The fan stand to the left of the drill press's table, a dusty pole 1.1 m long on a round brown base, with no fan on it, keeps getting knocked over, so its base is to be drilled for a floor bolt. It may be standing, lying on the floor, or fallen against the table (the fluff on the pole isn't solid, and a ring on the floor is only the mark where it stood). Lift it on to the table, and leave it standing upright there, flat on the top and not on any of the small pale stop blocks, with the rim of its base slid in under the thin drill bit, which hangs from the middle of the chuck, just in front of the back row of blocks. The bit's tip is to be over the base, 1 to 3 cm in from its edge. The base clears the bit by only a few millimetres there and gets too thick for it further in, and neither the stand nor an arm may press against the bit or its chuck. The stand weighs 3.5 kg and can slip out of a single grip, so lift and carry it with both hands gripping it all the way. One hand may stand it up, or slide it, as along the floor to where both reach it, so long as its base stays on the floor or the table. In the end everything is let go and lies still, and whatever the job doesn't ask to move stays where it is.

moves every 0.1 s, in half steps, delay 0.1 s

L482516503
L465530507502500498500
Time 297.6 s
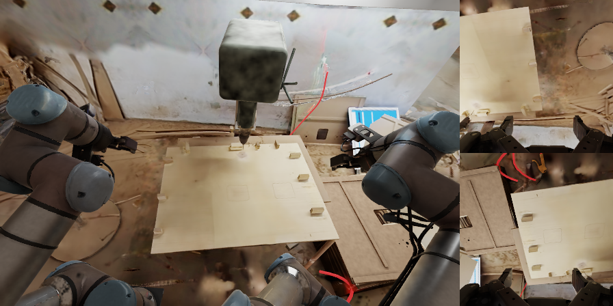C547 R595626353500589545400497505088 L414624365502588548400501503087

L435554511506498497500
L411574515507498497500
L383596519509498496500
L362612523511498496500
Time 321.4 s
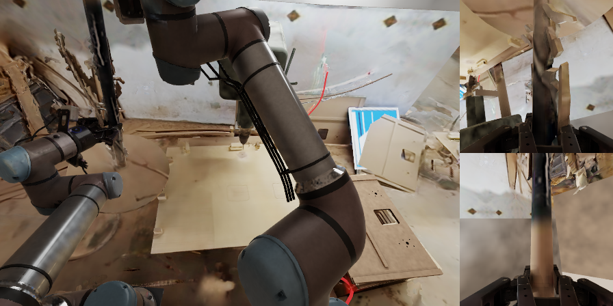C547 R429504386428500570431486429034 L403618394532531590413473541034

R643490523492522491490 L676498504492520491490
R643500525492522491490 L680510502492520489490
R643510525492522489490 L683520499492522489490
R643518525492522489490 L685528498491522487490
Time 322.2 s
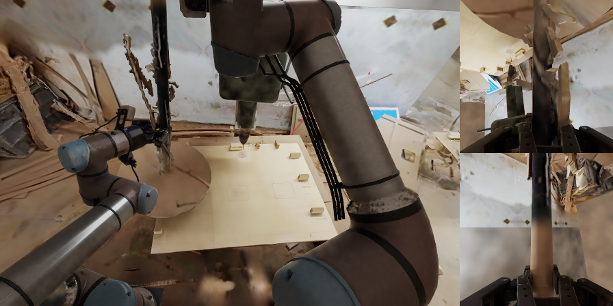C547 R462507393442511581418488443034 L447623395550535579420484558034

R643542523493522487490 L691546499493520485490
R643542521493522487490 L690546502495520485490
R642542519495522487490 L690546504495520485490
R642542517498522488490 L689544506497520484490
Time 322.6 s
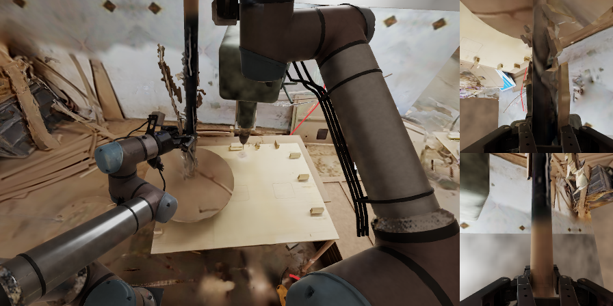C547 R478513397451518585413490452034 L470630395559534573424491565034

R640538516498522488490 L687540508497520486490
R639536514500520488490 L684536511499520486490
R635532514500518490490 L676532515500518488490
R631530515502516489490 L668530516502516487490
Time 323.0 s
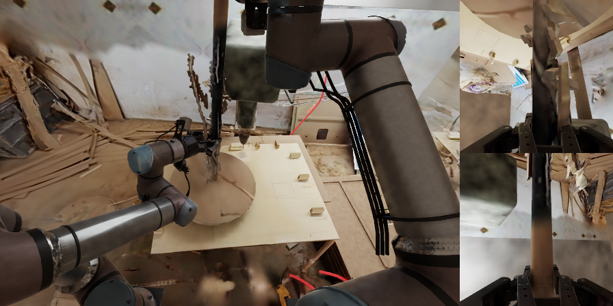C547 R495519399460522589409494460034 L493636396566532567430496571034

R625528514502514491490 L656526518502514489490
R619526515503512493490 L649524522502512489490
R609520515503510493490 L633518523502510491490
R601518517503510495490 L621516523503508493490
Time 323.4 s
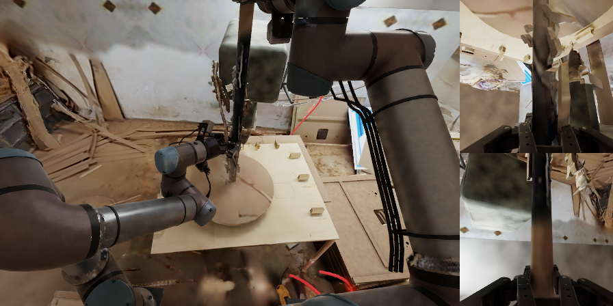C547 R510524402466524591406498465034 L512641399572530563434499575034

R589514515504508497490 L604512522503506493490
R580510515504506497490 L590508523503504495490
R566506514 L571504521
R555504512 L556502518
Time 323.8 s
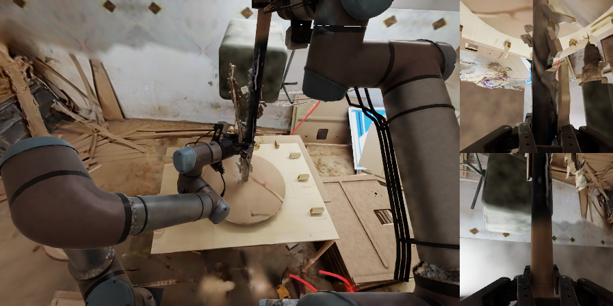C547 R521527405469524592405500468034 L525644402574528561437500577034

R538498505 L539498513
R525496501 L524494508
R514494497 L513492504
R507492497 L506490501
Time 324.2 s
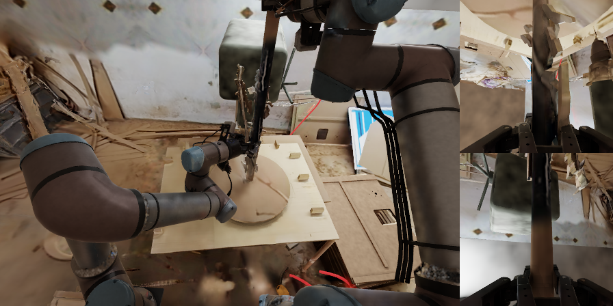C547 R526528406470524592405500469034 L530645403574528561437500578034

R505490495 L504490501
R503490495 L502488500
R503490493 L502488500
R503490493 L502488500
R503492493 L502490500
R503494493 L502492500
R500496492 L500494500
R500498492 L500496500
R501498494
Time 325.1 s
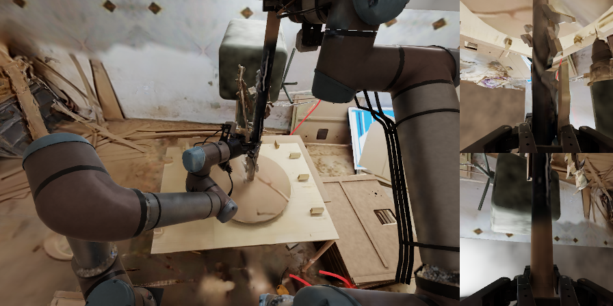C547 R526529406470524592405500469034 L531645404574528561437500578034

R501498494 L498498500
R501500494 L498498500
R501500494 L498500500
R500502492 L498500500
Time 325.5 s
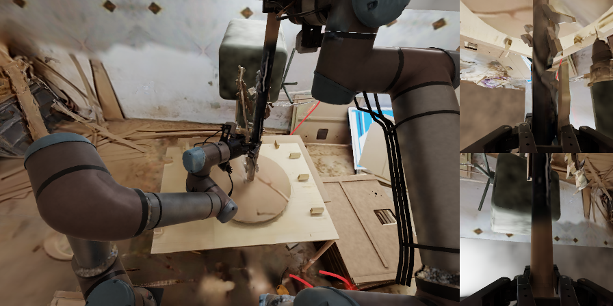C547 R526529406470524592405500469034 L531646404574528561437500578034

R500500492
R501500494 L498498500
R501500494 L498498500
R501500494 L498500500
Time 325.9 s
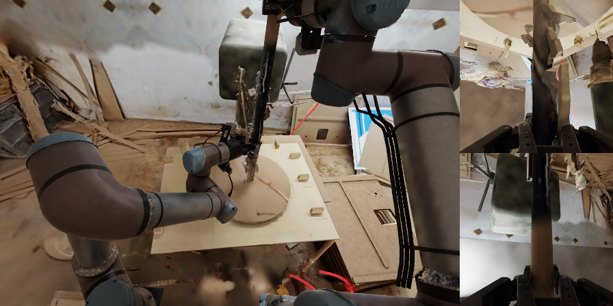C547 R526530406470524592405500469034 L531646404574528561437500578034

R501502494 L498500500
R501500494
R501500496 L498498498
R501500496 L498500498
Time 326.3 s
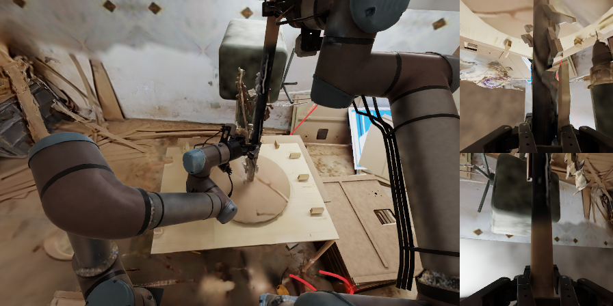C547 R526531406470524592405500469034 L531647404574528561437500578034

R501500496
R501502496 L498500500
R501500496
R501502496 L498502500
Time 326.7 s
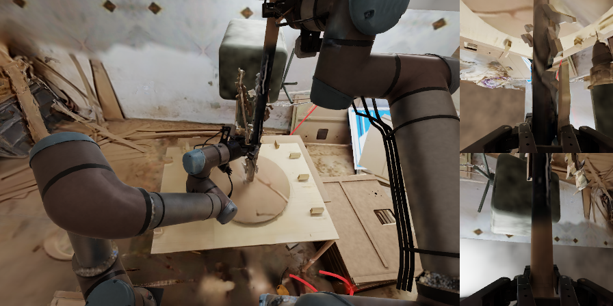C547 R526531406470524592405500469034 L531647404575527561437500578034

R501504496 L498504500
R500500500 L500500500
hold
hold
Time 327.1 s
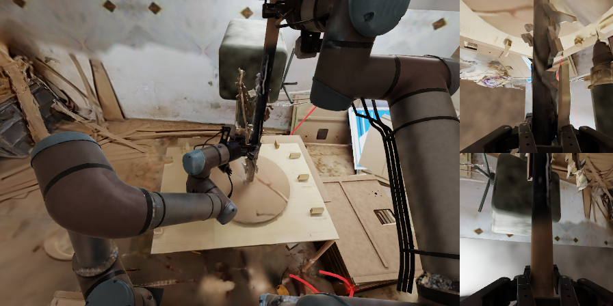C547 R527531405470523593405501469034 L531647404575527561437500578034

hold
R500500500500500500540 L500502500
R500500498500500500540 L500504500
R501500496500500500540 L500504502
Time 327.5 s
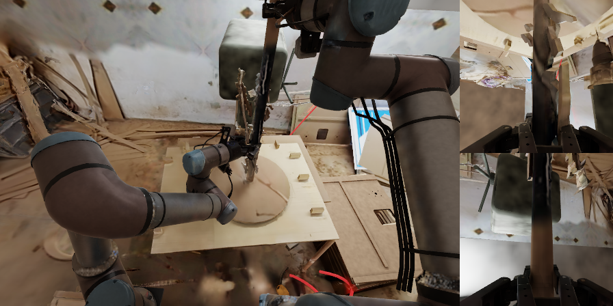C547 R527531406470523593405501469034 L531648404575527561437500578034

R501498496500500500540
R504496481500500500540 L498500502
R510492467500500500531 L499500504
R519486443500500500516 L498500509
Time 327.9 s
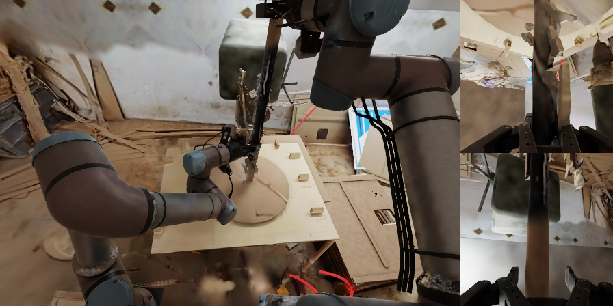C547 R526531405470523592405501469073 L531648404575527561437500578034

R528482423500500500514 L496500511
R535476397500500500507 L497500515
R540472380 L495500517
R541470376 L496500519
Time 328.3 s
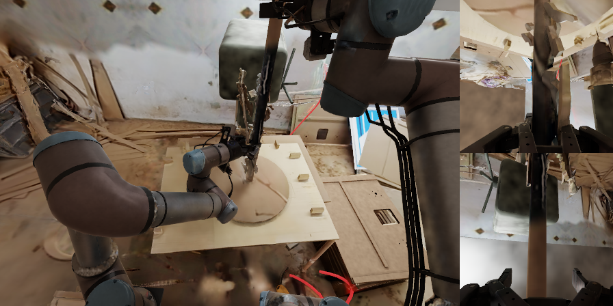C547 R529529397470523592405501469088 L531648404575527561437500578034

R541472376 L496500519
R534476392 L496500519
R531480406 L496500519
R520486435 L496500519
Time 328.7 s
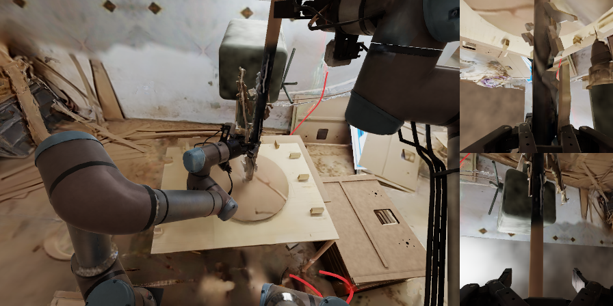C547 R534525382470523592405501469088 L530648406575527561437500578034

R512492457 L496500519
R508496476 L496500519
R504498487 L496500519
R503500493 L496500519
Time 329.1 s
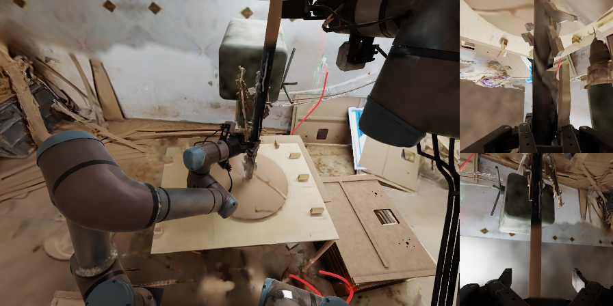C547 R536523376470523592405501469088 L530648408575527561437500578034

L496500519
L496500519
L496500519
L496500519
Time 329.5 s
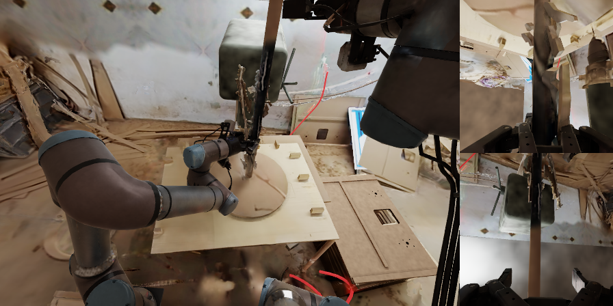C547 R536523375470523592405501469088 L530648411575527561437500578034

L496500519
L496500519
L496500519
L497500517
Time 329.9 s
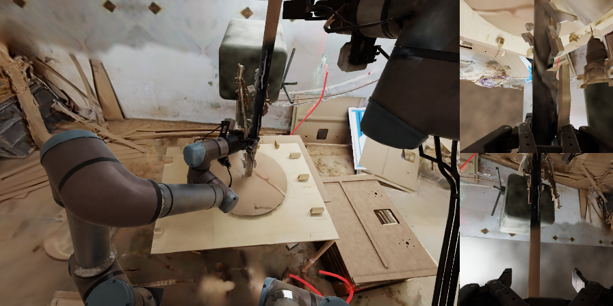C547 R536524375470523592405501469088 L530648413575527561437500578034

L497500515
L496500511
L498500509
L497500507
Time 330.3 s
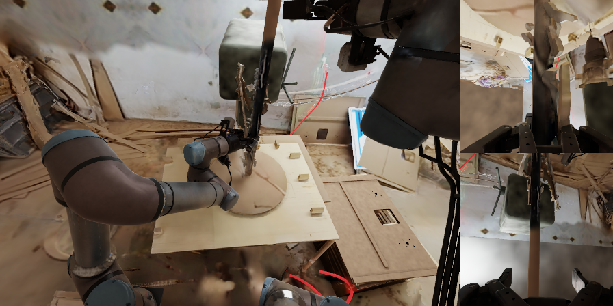C547 R536524375470523592405501469088 L530648414575527561437500578034

L497500505
hold
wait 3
L498500502500500500540
L498500500500500500540
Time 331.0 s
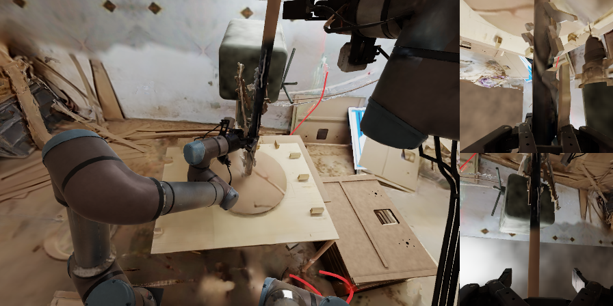C547 R536524375470523592405501469088 L530648414575527561437500578034

L498500500500500500540
L498500500500500500540
L486496491500500500540
L474492481500500500536
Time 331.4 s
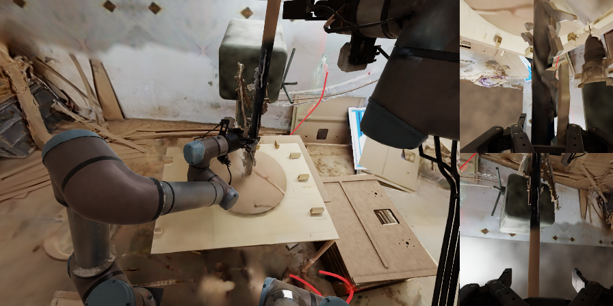C547 R536524375470523592405501469088 L529648415575526561437500578058

L452484463500500500522
L435478450500500500514
L416470433500500500512
L401466420500500500505
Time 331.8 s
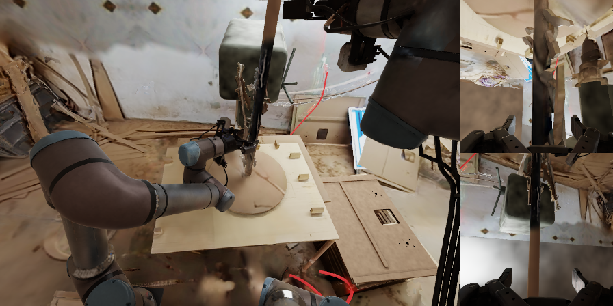C547 R536524375470523592405501469088 L525646411575526561437500578085

L398466418
L398466418
L412472427
L425476437
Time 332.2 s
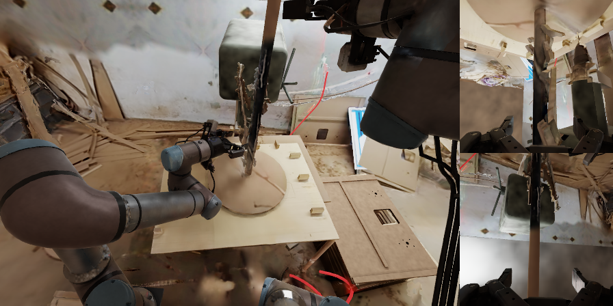C547 R536524375470523592405501469088 L513642402575526561437500578087

L446484455
L466492472
L480496483
L490500492
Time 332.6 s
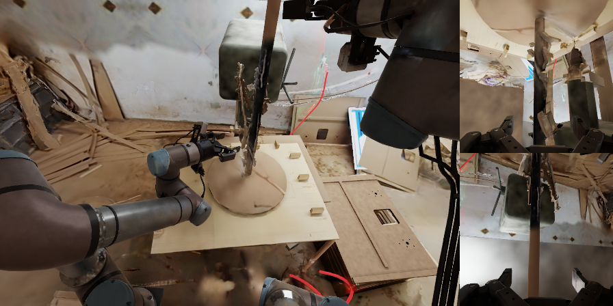C547 R536524375470523592405501469088 L506639396575526561437500578087

L495500495
L497502496
hold
hold
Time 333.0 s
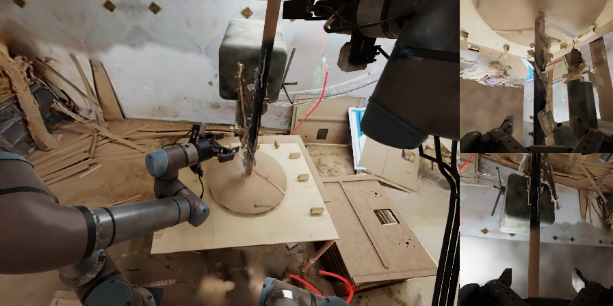C547 R536524375470523592405501469088 L505639395575526561437500578087

hold
hold
hold
hold
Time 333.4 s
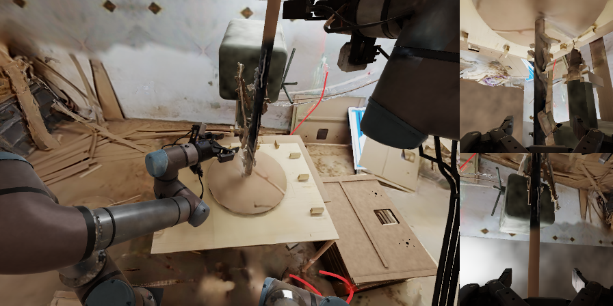C547 R536524375470523592405501469088 L505639395575526561437500578087

hold
hold
hold
hold
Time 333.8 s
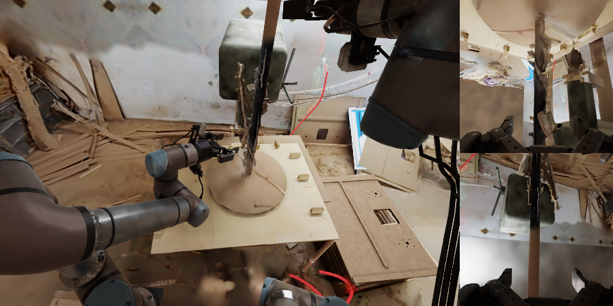C547 R536524375470523592405501469088 L505639395575526561437500578087

hold
hold
hold
hold
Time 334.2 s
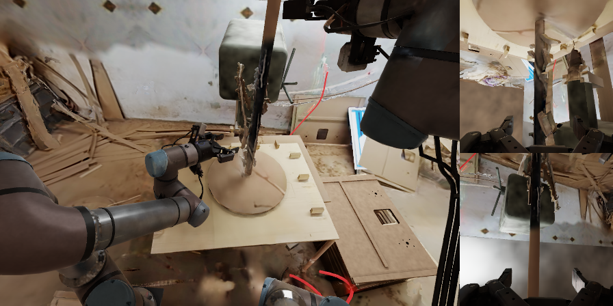C547 R536524375470523592405501469088 L505639395575526561437500578087

done
